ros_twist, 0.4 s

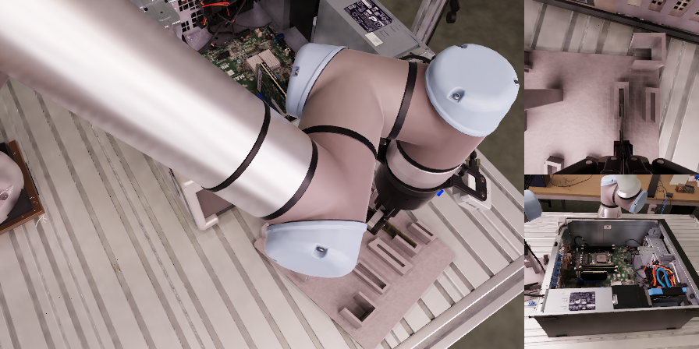R 523 -369 34, 0 0 -100, 96 28 0, 3. Camera 251 -465 617, 24 38 -89, 86 -52 1

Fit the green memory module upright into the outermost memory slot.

twist: {linear: {x: 0.000, y: 0.000, z: 0.150}, angular: {x: 0.00, y: 0.00, z: 0.00}}
gripper: {position: 0.000}
